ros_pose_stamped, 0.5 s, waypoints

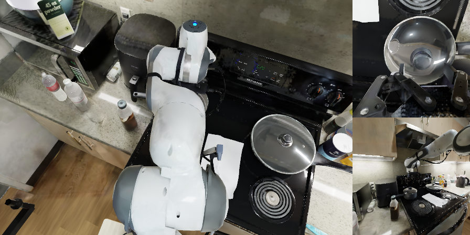R 685 92 183, 1 1 -100, -1 100 1, 75. Camera 151 3 979, 45 12 -89, 25 -97 0
pose: {position: {x: 0.6847, y: 0.0916, z: 0.1830}, orientation: {x: -0.003, y: 1.000, z: 0.004, w: 0.007}}
gripper: {position: 0.0749}

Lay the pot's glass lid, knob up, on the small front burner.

pose: {position: {x: 0.6891, y: 0.0948, z: 0.1378}, orientation: {x: -0.001, y: 1.000, z: -0.006, w: 0.000}}
